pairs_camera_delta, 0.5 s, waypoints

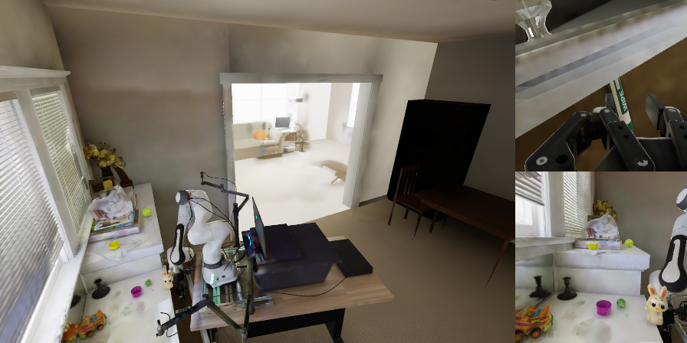R -501 852 1596, 28 93 -24, 5 -26 -96, 40. Camera 1011, 0 -93 -37

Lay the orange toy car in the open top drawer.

position x=-13 y=-131 z=+57 rotation rx=+20.5 ry=-4.0 rz=+9.0 grip=-1
